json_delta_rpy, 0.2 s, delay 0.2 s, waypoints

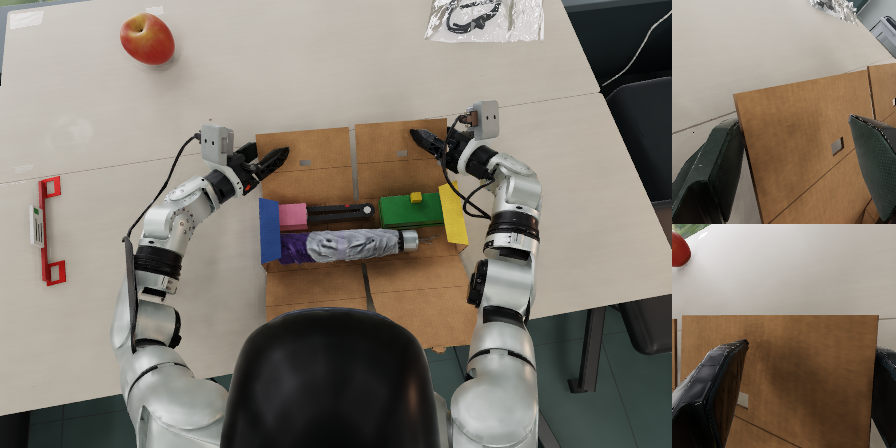R 443 -153 59, 70 61 -38, 40 -77 -50, 57. L 406 111 66, 72 -64 -27, -46 -73 51, 58. Camera 76 3 671, 31 0 -95, 0 -100 0

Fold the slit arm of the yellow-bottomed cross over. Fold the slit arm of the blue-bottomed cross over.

{"right": {"position": {"x": -30.0, "y": -5.1, "z": 20.0}, "rotation": {"roll": -9.3, "pitch": -6.0, "yaw": 16.2}, "grip": 0.71}, "left": {"position": {"x": -35.0, "y": -5.2, "z": 20.0}, "rotation": {"roll": 14.5, "pitch": -4.5, "yaw": -11.1}}}
